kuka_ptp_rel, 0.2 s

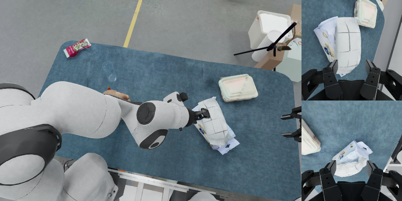R joints -4 -7 -36 -129 17 104 -2, 371 -465 273, 0 47 -88, -100 -1 0, 59. L joints 60 20 -101 -160 7 196 -111, 351 -144 228, 29 -65 -71, 30 -64 71, 56. Camera 86 17 1009, 36 7 -93, 20 -98 0

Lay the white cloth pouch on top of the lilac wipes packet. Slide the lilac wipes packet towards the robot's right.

END
